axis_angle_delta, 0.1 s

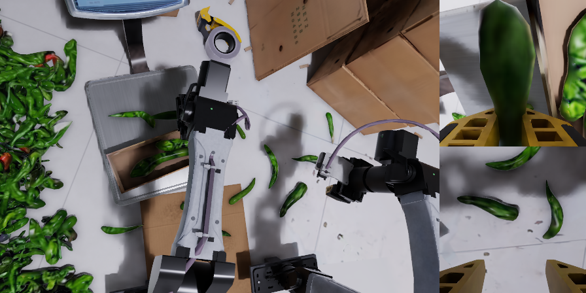R 264 -293 227, -2 1 -100, 87 -49 -2, 45. L 460 81 198, 25 7 -97, -97 -3 -25, 13. Camera 314 177 851, 9 -26 -96, -9 -96 25

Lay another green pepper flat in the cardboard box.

right position: 0.0 0.0 0.0; rotation: -0.34 -0.93 0.10 0.1; gripper: 4.5
left position: -2.5 -0.4 0.9; rotation: 0.09 -0.33 0.94 6.3; gripper: 0.8
